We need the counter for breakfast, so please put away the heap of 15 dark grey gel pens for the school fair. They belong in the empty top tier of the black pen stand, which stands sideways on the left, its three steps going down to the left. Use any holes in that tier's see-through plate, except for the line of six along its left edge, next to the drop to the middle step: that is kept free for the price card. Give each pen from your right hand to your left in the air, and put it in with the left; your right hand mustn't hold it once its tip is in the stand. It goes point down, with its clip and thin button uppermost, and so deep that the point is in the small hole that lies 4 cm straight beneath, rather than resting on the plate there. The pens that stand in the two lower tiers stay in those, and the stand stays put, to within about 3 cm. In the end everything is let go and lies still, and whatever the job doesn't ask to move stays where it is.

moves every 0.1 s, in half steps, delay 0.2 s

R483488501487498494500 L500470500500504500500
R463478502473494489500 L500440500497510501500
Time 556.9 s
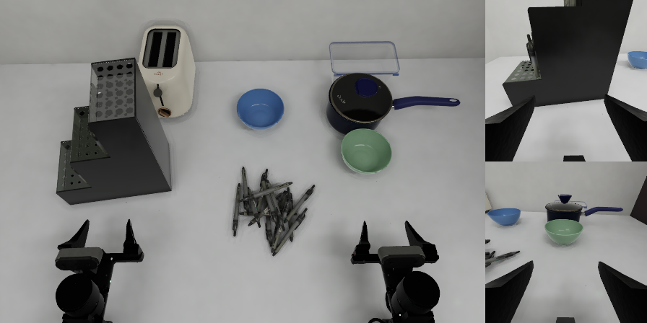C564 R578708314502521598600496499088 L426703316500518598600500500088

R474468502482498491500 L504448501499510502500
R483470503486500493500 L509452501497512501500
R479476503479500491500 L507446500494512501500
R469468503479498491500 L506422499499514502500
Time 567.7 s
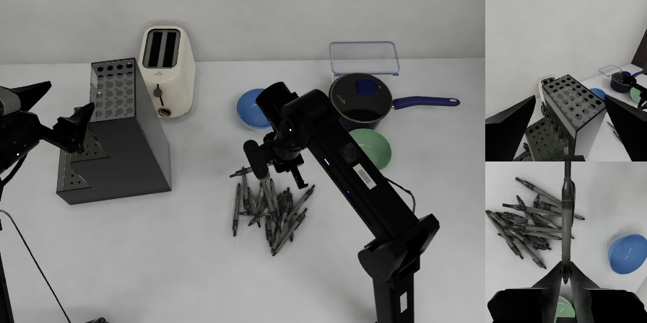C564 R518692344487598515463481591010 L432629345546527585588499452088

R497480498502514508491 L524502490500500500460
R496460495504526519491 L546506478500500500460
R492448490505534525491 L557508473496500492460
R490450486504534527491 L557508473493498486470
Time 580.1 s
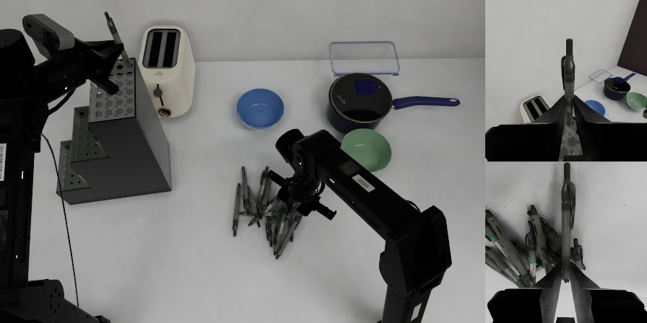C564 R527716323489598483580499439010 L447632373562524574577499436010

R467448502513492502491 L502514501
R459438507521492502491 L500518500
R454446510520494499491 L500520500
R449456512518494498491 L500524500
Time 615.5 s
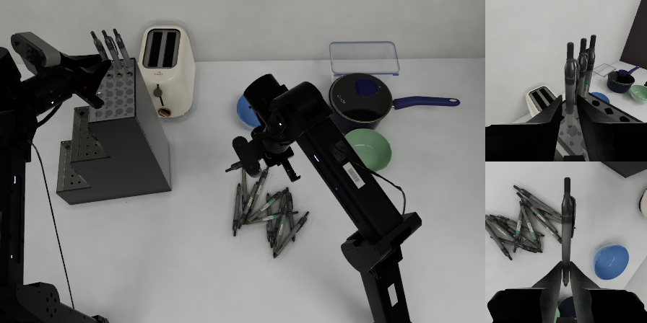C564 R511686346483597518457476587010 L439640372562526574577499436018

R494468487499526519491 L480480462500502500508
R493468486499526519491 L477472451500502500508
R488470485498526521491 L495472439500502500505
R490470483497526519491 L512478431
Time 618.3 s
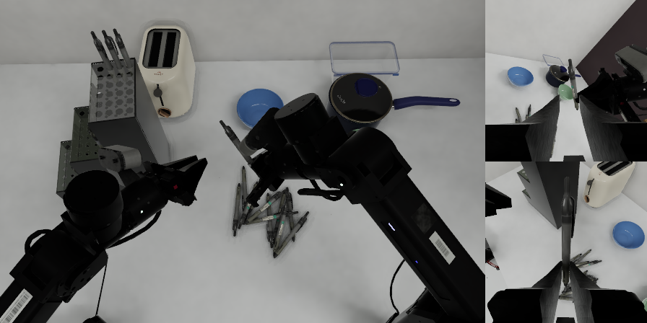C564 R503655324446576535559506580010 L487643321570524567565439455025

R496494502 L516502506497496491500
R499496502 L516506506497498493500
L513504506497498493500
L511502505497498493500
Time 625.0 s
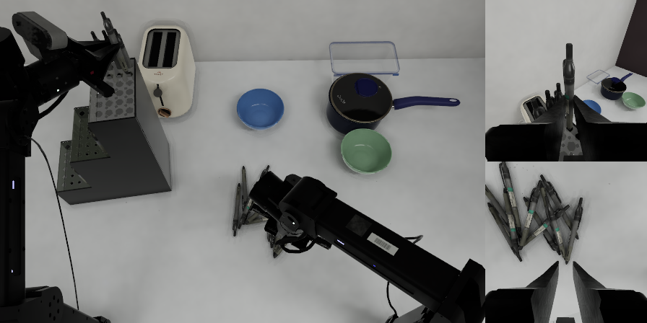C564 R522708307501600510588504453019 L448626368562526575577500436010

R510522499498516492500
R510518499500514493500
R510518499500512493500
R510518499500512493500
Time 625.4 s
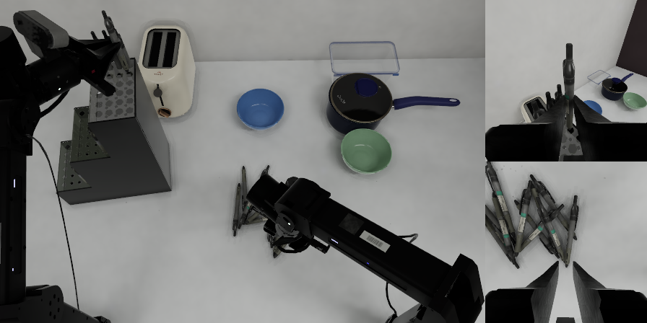C564 R523712306504600508584501445019 L448626369561525575577500437010

R510518499498514492500
R510512499500510493500
R510506499502504494500
R510502499
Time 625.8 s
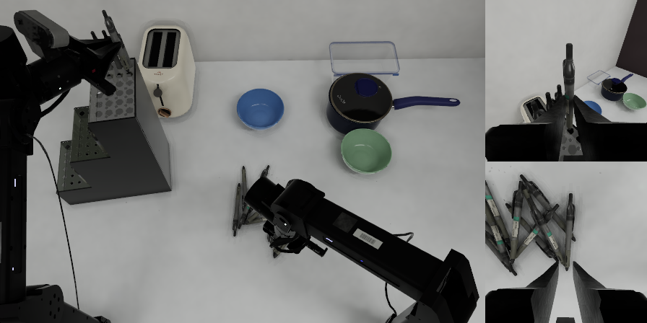C564 R523715306506600507580499440019 L449626369562525575577500437010

R510500499
R510500499
R510500499
R507500500
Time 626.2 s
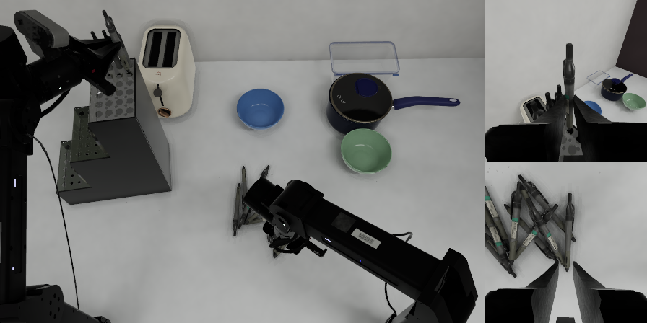C564 R523715307507599508580499440019 L449626369562525575577499436010

R504500498
hold
hold
hold
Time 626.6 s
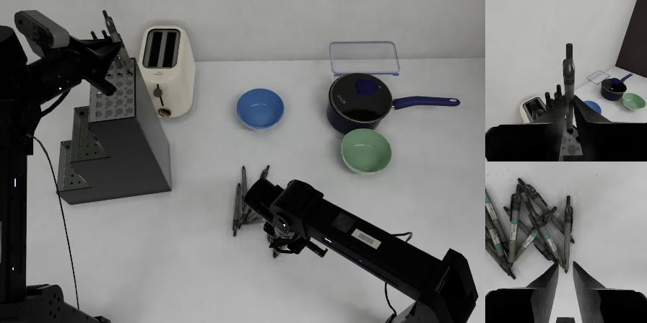C564 R523715306508599508580499440019 L449626369562525574577499436010

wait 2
R499524497495502504500 L498508499
R497548493491504506500 L497518498501500498491
R493552496493504507500 L497518498
R492542502496502507500 L497512498
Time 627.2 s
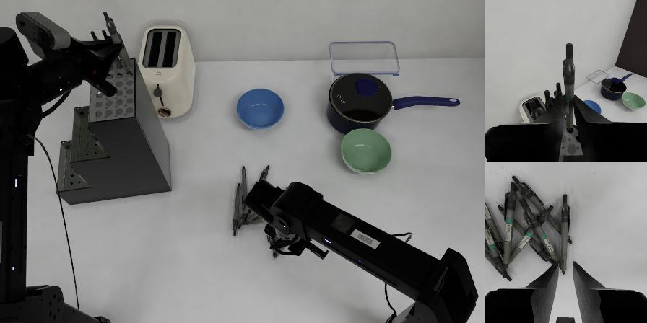C564 R524717306509599506579497439019 L449627369562525574577499436010

R492530504 L497504498
R495524504 L496504499
R493518503 L495504504
R494514501 L496504507
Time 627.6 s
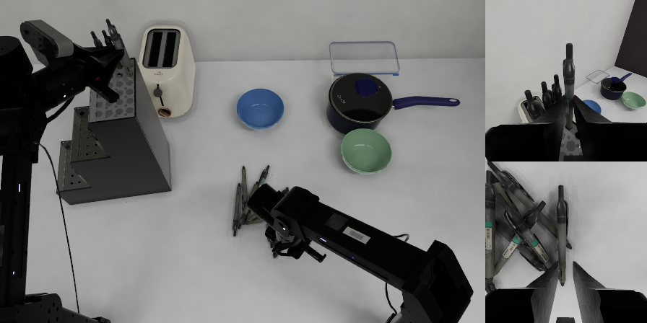C564 R525725305507600503578497437019 L449629368563524574576499435010

R494510501 L492504502
R494506501 L489504495
R494504501501498503481 L496504492
R496502499501498503481 L501504491
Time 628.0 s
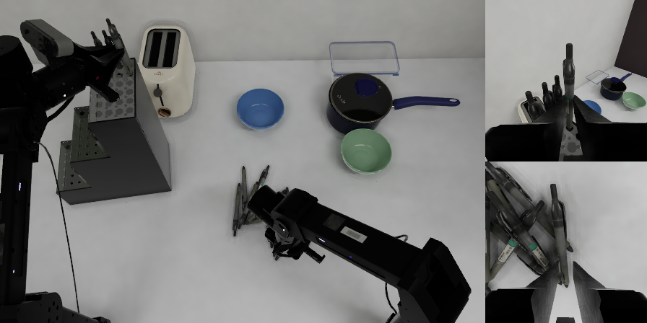C564 R524727306507600504578497437019 L449629368563523574576499435010

R497502501499498502490 L499502497
R497502501499498502490 L495502504
R496486499499498502490 L498502503
R497472501 L499504502
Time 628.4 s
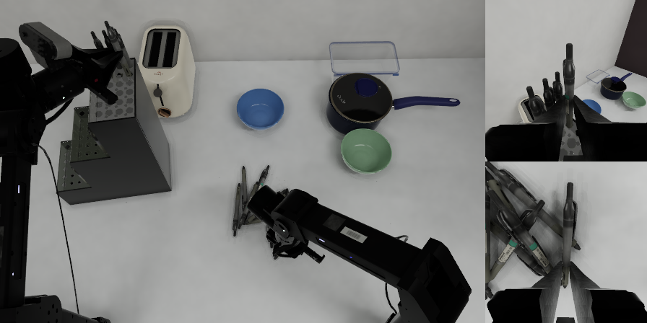C564 R524727306507600504578497438010 L448630368563524574577499436010

R497446501501494503490 L500512500
R496428499501490503490 L500520500
R497444498501490503490 L500514500
R479456505501482503490 L500512500
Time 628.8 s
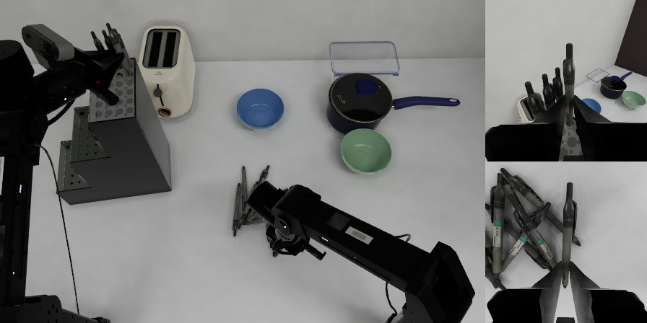C564 R523719307505600505580499440010 L449633368563525574576498436010

R462454518501476506490 L498514499
R450448524504472508491 L497516501
R450452524506470506490 L497516501
R446456524504470505491 L497516501
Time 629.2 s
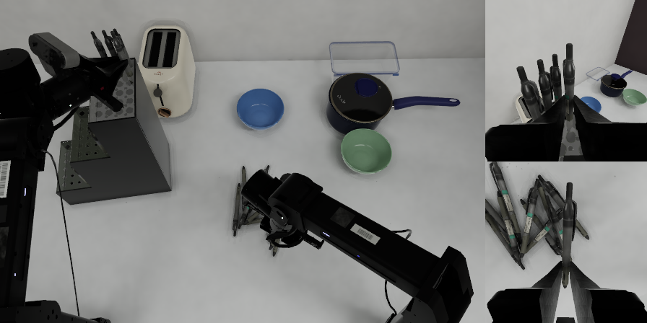C564 R517710310500600508587504450010 L449637368563525574576498436010

R444460525504470505491 L497508501
R444462525504470505491
R467476514503480502491
R471480512503482502491
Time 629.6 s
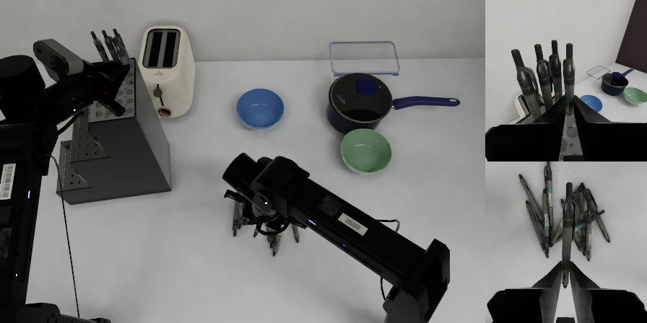C564 R507702316496599511594508467010 L449639368563524574577499436010

R468478515503482502491
R463478519505482503491
R479486510503488502491
R481488507502490501491
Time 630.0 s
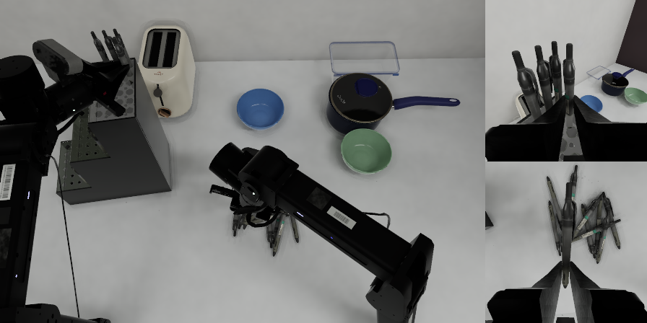C564 R501698319493599514597510477010 L449639368562524574577499436010

R480488508502492501491
R480488508503490502491
R486490507502492501491
R486490507502492501491
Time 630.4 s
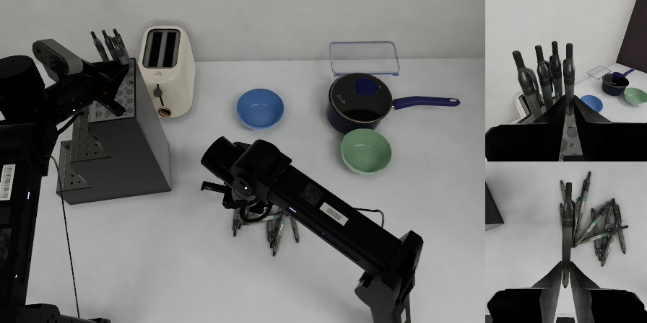C564 R498696320492599514598511483010 L448639368562524575577499436010

R486492507502492501491
R484492506502492501491
R485492504501494503491
R492496502
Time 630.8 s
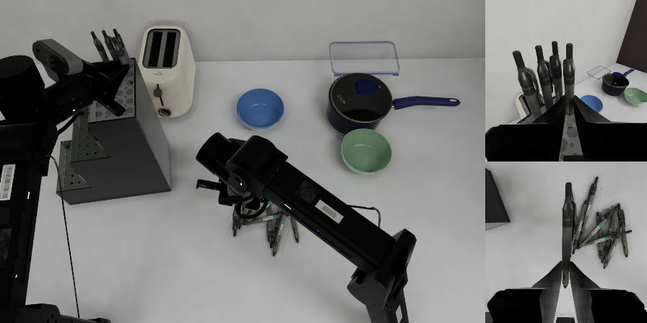C564 R495694322490598515598512487010 L448639368562524575577499436010

R494498501
R494500501
R496500499
R497500501
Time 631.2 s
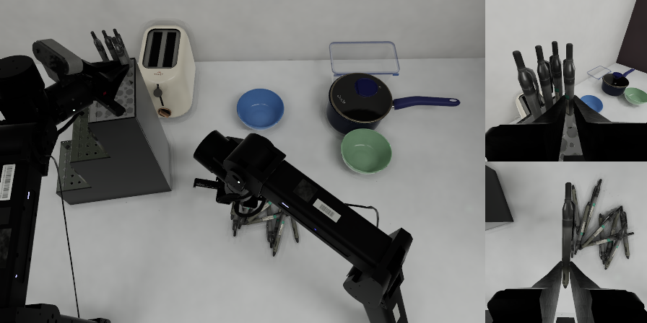C564 R495694322490598515599512488010 L448639368562524575577499436010

hold
hold
hold
hold
hold
